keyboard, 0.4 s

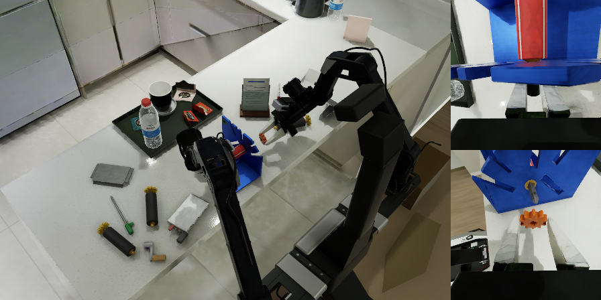R 135 1074 996, -79 44 -44, -47 4 88, 39. L -48 1078 863, 22 83 52, 61 30 -73, 17. Camera 1148, 0 75 66, 100 0 0

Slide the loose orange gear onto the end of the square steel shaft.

R> a11 w1 i5 q8 j7 x13 L> x14
